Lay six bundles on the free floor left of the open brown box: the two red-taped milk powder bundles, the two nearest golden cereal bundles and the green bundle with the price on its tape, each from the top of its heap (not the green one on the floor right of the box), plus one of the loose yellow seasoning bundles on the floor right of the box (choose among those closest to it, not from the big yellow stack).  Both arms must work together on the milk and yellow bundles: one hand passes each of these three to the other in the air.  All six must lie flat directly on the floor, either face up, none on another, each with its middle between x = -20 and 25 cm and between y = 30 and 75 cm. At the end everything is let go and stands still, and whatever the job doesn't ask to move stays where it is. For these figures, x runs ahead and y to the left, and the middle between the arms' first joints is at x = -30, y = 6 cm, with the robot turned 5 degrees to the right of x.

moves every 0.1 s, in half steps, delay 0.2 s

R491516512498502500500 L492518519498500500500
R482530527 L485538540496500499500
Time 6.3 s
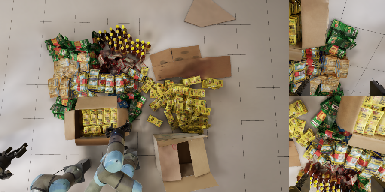C584 R463720232491588547403503476087 L310722197488588545403499477087

R468554546494504501500 L473568570492500498500
R462564555492506500500 L470580583490502498500
R455578566490508500500 L463594596490502498500
R452582570490508500500 L462596598490502498500
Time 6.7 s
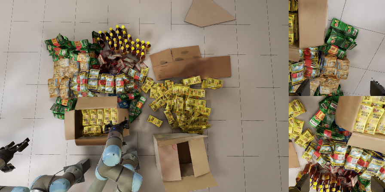C584 R458728239492589544402502478087 L306732207489590542403499477087

R449584573490508500500 L460598600490500498500
R449584573490508500500 L462596600488502497500
R449584573490510500500 L462594602488502497500
R452586571490510500500 L462596602488502497500
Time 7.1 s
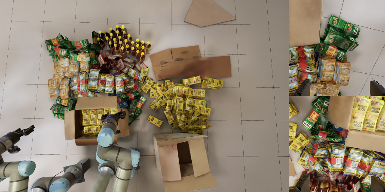C584 R449743252495592539401501483087 L299749225491593536402499478087

R449584573492508500500 L462596602490500498500
R451582573492508500500 L462596600490500498500
R449582573492508500500 L462594600491502496500
R449582573490508500500 L460596602491502496500
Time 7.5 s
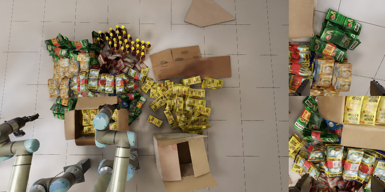C584 R440759265496594534401500489087 L292767244492595530402499479087

R450584571490508500500 L460596602490502498500
R449582573490508500500 L462596602490500498500
R449584573490508500500 L462596600488500497500
R449582575490508500500 L460596600488502497500
